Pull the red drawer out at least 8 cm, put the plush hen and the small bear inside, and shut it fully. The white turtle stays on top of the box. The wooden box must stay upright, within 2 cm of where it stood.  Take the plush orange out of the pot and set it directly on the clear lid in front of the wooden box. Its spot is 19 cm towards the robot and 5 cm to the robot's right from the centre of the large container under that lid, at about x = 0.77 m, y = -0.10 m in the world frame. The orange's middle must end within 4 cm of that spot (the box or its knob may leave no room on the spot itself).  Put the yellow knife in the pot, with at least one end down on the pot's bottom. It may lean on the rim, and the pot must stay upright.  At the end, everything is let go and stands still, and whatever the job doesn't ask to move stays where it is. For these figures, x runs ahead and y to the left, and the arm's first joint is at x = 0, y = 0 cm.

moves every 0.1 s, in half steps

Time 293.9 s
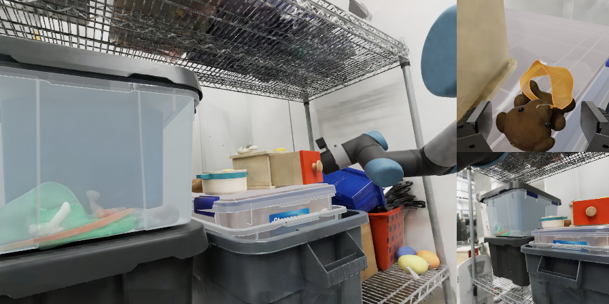C493 R551503454414533540542500591066

R493496501
R494496500
R496498501
hold
hold
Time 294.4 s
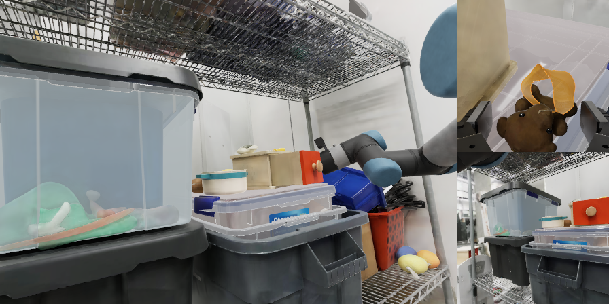C493 R550503455414533540542499591066

hold
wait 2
R501500499500502500460
R501500499500502500460
R501500499500502500460
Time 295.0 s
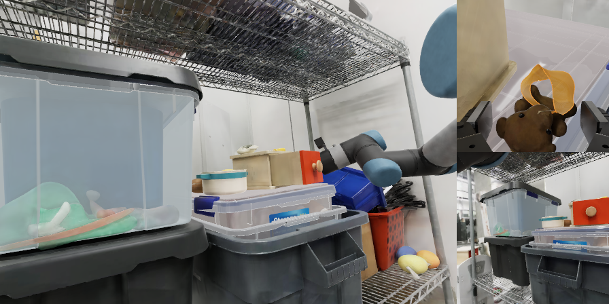C493 R550503455414533540542499591059

hold
R501500499500500500460
R500498500500500500460
R500498500500500500460
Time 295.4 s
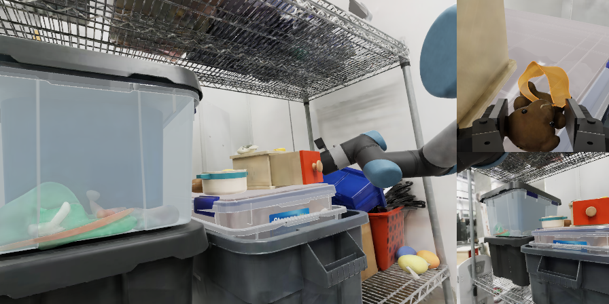C493 R550503455415533540542499591042

R500496500500500500460
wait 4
R504488499
R507478499
R514460497
R521444496
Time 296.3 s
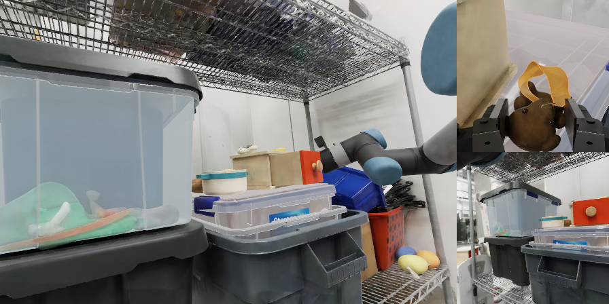C493 R550501454415533540542499591041

R523438495
R523438495
R520446497
R517456497
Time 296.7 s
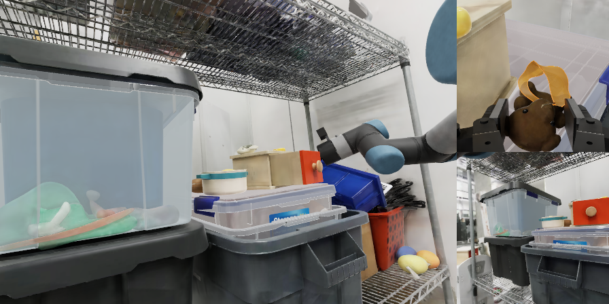C493 R553495454415533540542500591041

R513470499
R508480500
R506488500
R504492501
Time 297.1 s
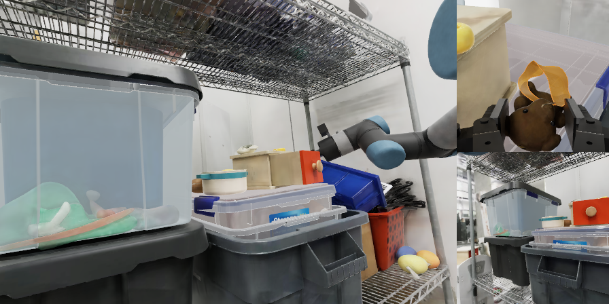C493 R554492453415533540542500591041

R503494500
R503494500
R503494500
R503496500
hold
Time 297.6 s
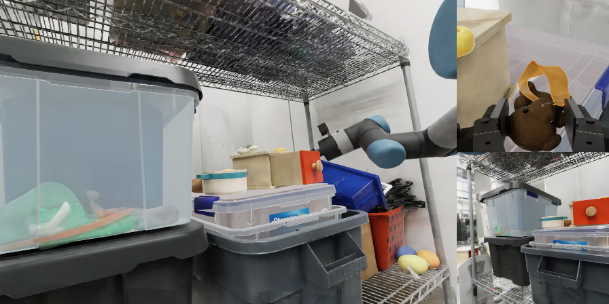C493 R554492453415533540542499591041

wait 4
R503492494499502496490
R507482490496504493490
R519456476487510481490
R530434462480516472490
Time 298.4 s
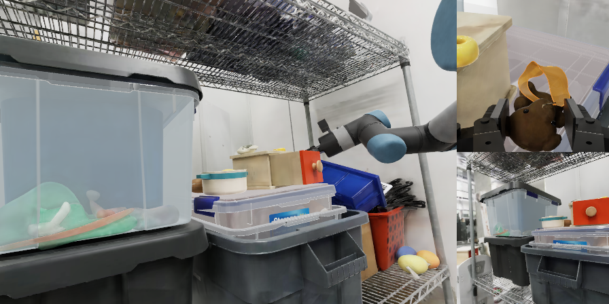C493 R555489452416536541544499590040

R537408438471522459490
R540388416462528447490
R522398388462528447490
R501412364464526449490
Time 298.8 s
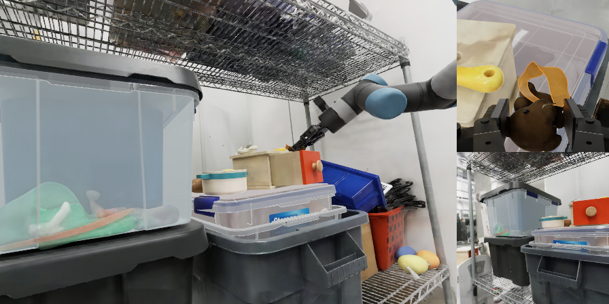C493 R559476444430556543553501585040

R477436348469522454490
R462456341472520460490
R455476354476516464490
R453492369478514469490
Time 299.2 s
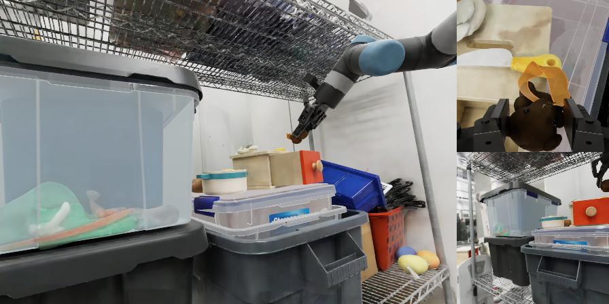C493 R556469427445572542560500580040

R456514398473514467490
R460532422469512463490
R462550444465512459490
R466560460464512457490
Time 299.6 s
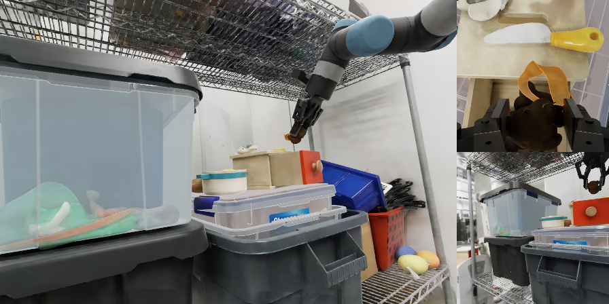C493 R552471417458584535565500576040

R471562476466510463490
R475566486471506467490
R479566496473504473490
R480568503478502477490
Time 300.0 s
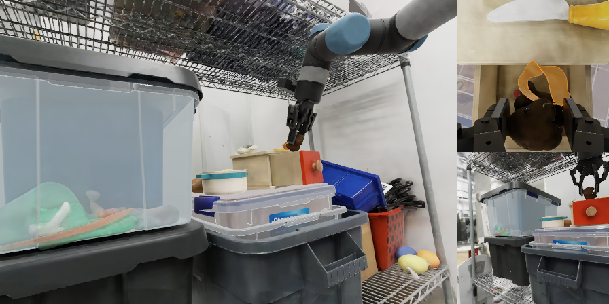C493 R549477414472592526567500574040

R482568507479500479490
R482568510480500480490
R483560508483500483490
R486554508486500486490
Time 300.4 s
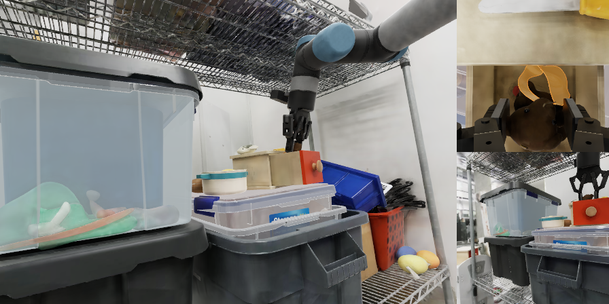C493 R547483415479596519567500574039

R489542506490500490490
R491532503492500494490
R493524501494498497490
R494518500
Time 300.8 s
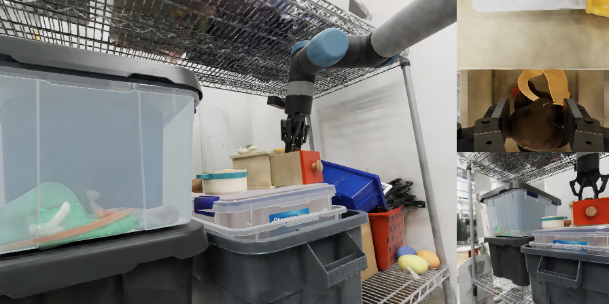C493 R547486416482597517568500574039

R494516500
R494516500
R496514499
R497510500
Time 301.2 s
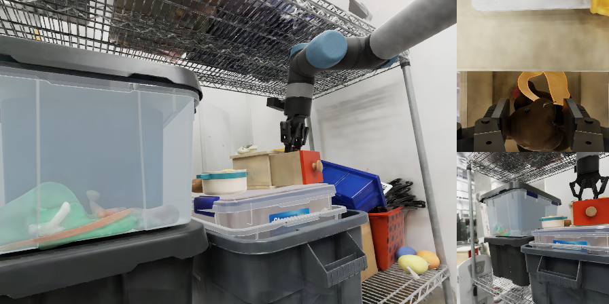C493 R546487416482597516567500574039

R500506500
hold
hold
hold
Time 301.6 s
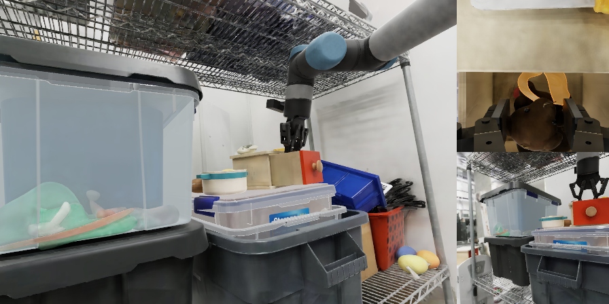C493 R546488416482597515567501574039

hold
R500498500500502500518
R500498500500502500518
R500498500500502500518
